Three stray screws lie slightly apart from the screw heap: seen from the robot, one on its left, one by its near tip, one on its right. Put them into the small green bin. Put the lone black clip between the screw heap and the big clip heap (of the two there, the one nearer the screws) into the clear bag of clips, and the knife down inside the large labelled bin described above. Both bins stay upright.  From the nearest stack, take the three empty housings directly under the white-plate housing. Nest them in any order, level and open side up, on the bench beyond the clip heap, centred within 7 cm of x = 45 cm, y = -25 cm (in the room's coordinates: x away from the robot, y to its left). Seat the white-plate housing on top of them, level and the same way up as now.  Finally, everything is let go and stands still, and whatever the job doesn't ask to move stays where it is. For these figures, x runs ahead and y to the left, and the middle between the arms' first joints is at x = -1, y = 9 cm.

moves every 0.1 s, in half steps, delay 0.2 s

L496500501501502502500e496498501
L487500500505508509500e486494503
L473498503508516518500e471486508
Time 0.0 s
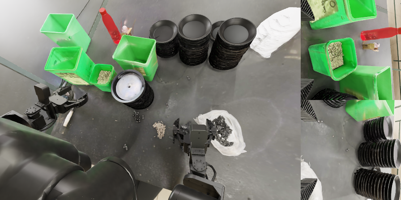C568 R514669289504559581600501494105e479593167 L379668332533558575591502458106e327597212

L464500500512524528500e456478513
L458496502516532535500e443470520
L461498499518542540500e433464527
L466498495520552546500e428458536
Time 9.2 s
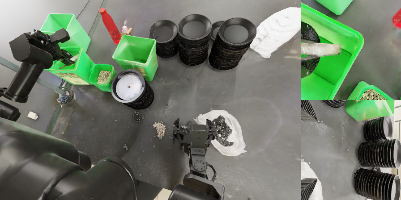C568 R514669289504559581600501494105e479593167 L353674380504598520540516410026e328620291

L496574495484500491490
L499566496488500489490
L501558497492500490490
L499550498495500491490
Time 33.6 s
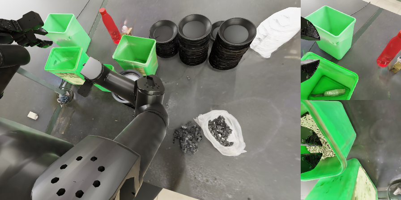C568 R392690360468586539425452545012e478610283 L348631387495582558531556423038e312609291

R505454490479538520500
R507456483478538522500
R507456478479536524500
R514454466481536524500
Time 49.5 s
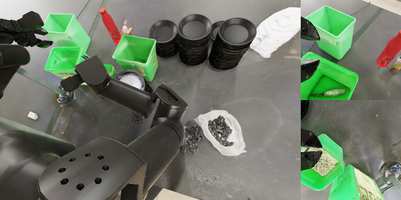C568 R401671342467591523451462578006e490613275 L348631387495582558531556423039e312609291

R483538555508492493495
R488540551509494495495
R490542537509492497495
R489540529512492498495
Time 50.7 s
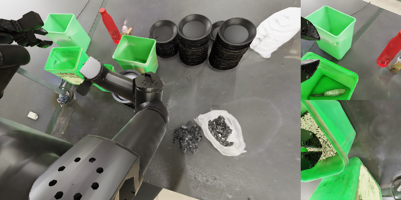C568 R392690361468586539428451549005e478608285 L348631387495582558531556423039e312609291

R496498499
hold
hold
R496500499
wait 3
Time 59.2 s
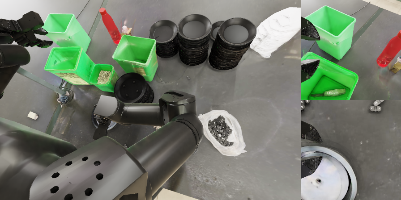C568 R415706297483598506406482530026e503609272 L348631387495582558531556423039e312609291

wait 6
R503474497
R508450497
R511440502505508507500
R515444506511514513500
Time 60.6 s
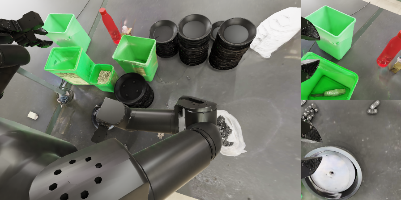C568 R420692297473595516413469539028e516604263 L348631387495582558531556423039e312609291

R589422499517536526489
R585426502519536523492e562428373
R578444505516532522492e541436393
R571460516516532522500
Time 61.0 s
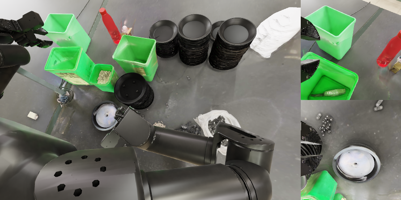C568 R436676298462585537433447552019e533592241 L348631387495582558531556423039e312609291

R564480533515530520500
R559492541515528518500
R549502544513522514500
R537510540510518511500
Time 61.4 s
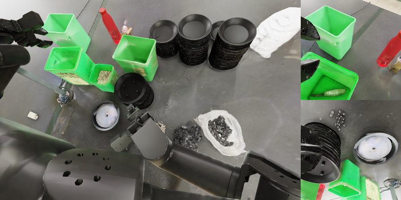C568 R448668303458572555455430556013e538583226 L348631387495582558531556423039e312609291

R521508524506510504500
R510504509
hold
hold
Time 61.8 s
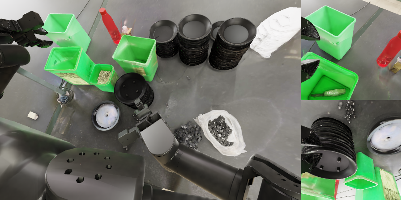C568 R454670309459566564465424556013e538582225 L348631387495582558531556423039e312609291

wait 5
R495512510
R491522522
R486524526
R488522525
R492512513500500500487
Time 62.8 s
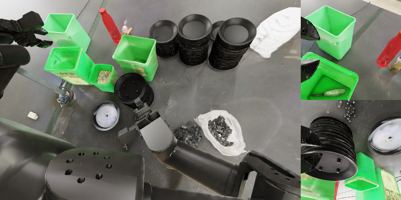C568 R453672312460566564466425556013e537585227 L348631387495582558531556423039e312609291

R498502505500500500487
R501498502500500500492
R501498502500500500495
R500478500503500501495
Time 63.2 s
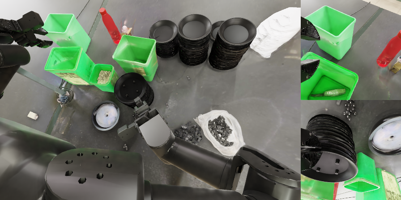C568 R452675314460566564465425556005e536588229 L348631387495582558531556423039e312609291

R498456501505500502495
R498448501506500504495
R499448503506500504496
R499468503
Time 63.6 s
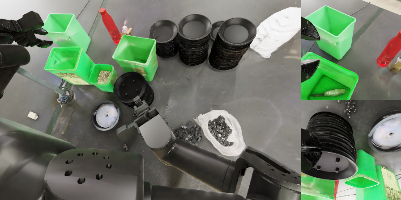C568 R452670314459564565466423555005e537586228 L348631387495582558531556423039e312609291

R496486501
R498496501
R498496501
R498496501
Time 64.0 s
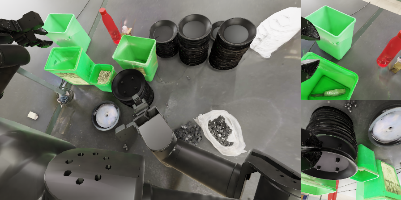C568 R452665314458562566467422553005e538583227 L348631387495582558531556423039e312609291

R498496501
R497496499
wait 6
R521500486503508501496
R541500473506514504496
R571506461504524505496
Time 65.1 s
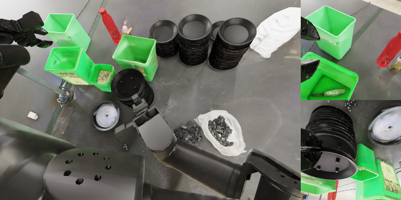C568 R452664314459561567468421553005e538582226 L348631387495582558531556423039e312609291

R592508460504534505496
R602516471502538506496
R604524481499538504496
R612538499498540501496
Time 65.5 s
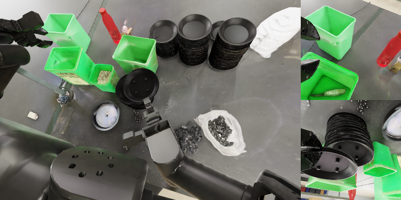C568 R468664309470556577482417554005e539577219 L348631387495582558531556423039e312609291

R616550511495540498496
R608564520494538496496
R601572524494538496496
R593584523494538496496
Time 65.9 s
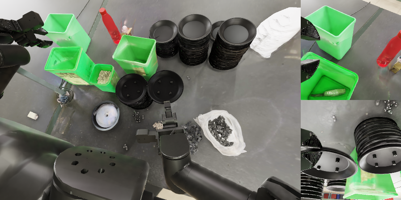C568 R490673308493559581499419559005e539576217 L348631387495582558531556423039e312609291

R589588524496538495496e472574518
R577590522497536497496e465580514
R571592516497536497496
R546582510499524496496
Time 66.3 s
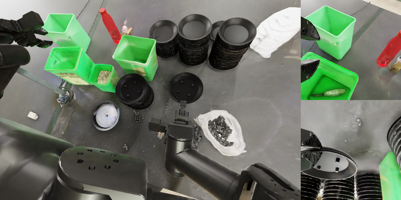C568 R509690312516562577514421560005e535588222 L348631387495582558531556423039e312609291

R523572507501514497496
R511558501500506500496
R504544501
R503522501499502498514
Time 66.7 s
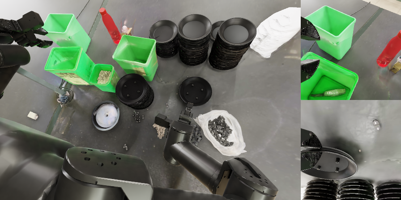C568 R517705314528562574522421558005e529600225 L348631387495582558531556423039e312609291

R499508498500500500508
R499502498500500500506
hold
hold
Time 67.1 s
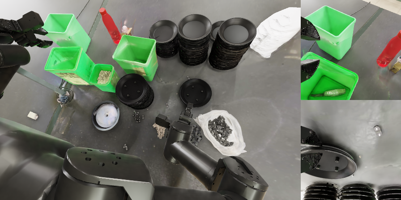C568 R517709315528562573522421558012e527602226 L348631387495582558531556423039e312609291

hold
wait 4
R492484482
R486468465
R479466465487490500500
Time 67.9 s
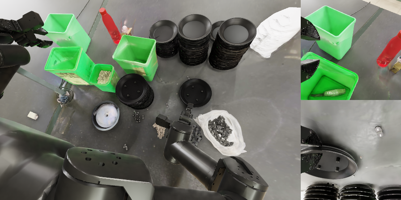C568 R517708314529562573522421558012e527602226 L348631387495582558531556423039e312609291

R478470472475482500500
R462454488477472502500
R444442496480466505500
R415432500493460509500
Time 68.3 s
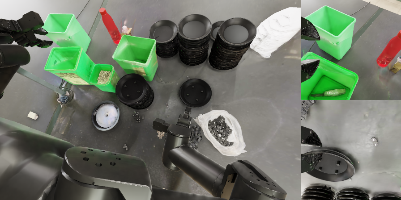C568 R513703307523570568516429568012e532595224 L348631387495582558531556423039e312609291

R394422507504458511500
R384434500506456511500
R382440501505454509500
R382446496504454505500
